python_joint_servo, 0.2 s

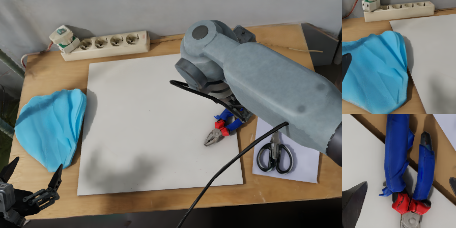R joints 14 56 -62 78 160 -2 76, 574 -190 54, 14 -11 -99, -65 -76 -1, 78. L joints 102 -74 -32 -128 -13 13 0, 419 208 135, 96 -14 -26, -15 -99 0, 101. Camera 153 -189 849, 46 15 -88, 6 -99 -14
right.servo_j([0.251, 0.979, -1.084, 1.354, 2.789, -0.042, 1.329])
right.gripper.move(0.078)
left.servo_j([1.780, -1.292, -0.551, -2.238, -0.225, 0.219, 0.000])
left.gripper.move(0.101)

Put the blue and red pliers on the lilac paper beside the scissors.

right.servo_j([0.230, 0.990, -1.060, 1.342, 2.772, -0.028, 1.343])
right.gripper.move(0.079)
